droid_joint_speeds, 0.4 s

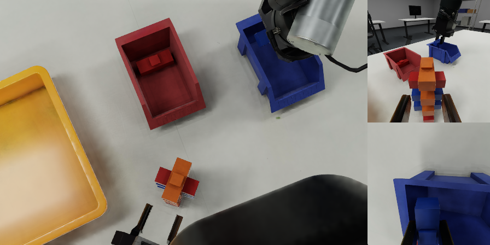R joints -72 -62 70 -83 -65 54 43, 448 -259 102, 25 2 -97, -97 -8 -25, 26. L joints 9 38 -43 -112 33 -17 118, 206 49 140, 74 -65 -19, -66 -75 0, 41. Camera 173 24 1000, 19 -7 -98, -35 -94 0

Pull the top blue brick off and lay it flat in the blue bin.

[0.12, 0.32, 0.07, 0.49, 0.07, -0.27, -0.15, 0.83, 0.00, 0.00, 0.00, 0.00, 0.00, 0.00, 0.00, 0.12]
